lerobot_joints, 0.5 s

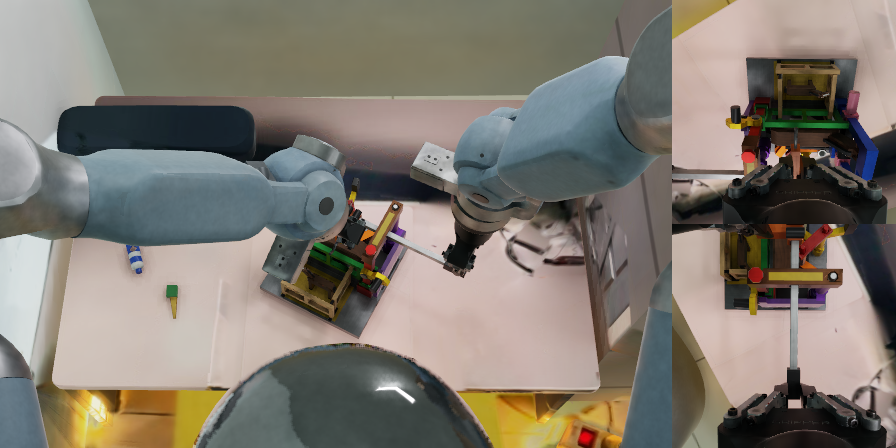R joints 61 74 -137 99 111 -24 -10, 432 -209 144, 0 1 -100, 82 -57 -1, 14. L joints -40 -78 97 -90 41 -23 34, 502 -58 148, 28 -20 -94, 57 82 -1, 10. Camera 5 8 1215, 43 -5 -90, -11 -99 0
{"right_j1.pos": 61.0, "right_j2.pos": 73.9, "right_j3.pos": -137.0, "right_j4.pos": 99.3, "right_j5.pos": 110.7, "right_j6.pos": -24.3, "right_j7.pos": -9.7, "right_grip.pos": 13, "left_j1.pos": -39.8, "left_j2.pos": -78.5, "left_j3.pos": 97.1, "left_j4.pos": -90.0, "left_j5.pos": 41.3, "left_j6.pos": -22.9, "left_j7.pos": 33.7, "left_grip.pos": 9}

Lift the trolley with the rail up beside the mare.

{"right_j1.pos": 60.3, "right_j2.pos": 75.1, "right_j3.pos": -135.8, "right_j4.pos": 97.8, "right_j5.pos": 111.8, "right_j6.pos": -25.3, "right_j7.pos": -10.0, "right_grip.pos": 0, "left_j1.pos": -39.8, "left_j2.pos": -78.5, "left_j3.pos": 97.1, "left_j4.pos": -90.0, "left_j5.pos": 41.3, "left_j6.pos": -22.9, "left_j7.pos": 33.7, "left_grip.pos": 0}
